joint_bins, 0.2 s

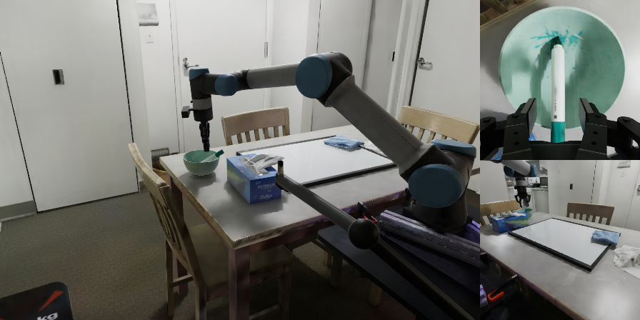R joints -156 -34 44 -97 -92 -41, 703 451 122, -3 -6 -100, 91 -42 0, 42. Camera -557 976 596, 82 -44 -37, -47 -88 0

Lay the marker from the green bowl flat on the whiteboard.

128 129 132 123 128 128 126
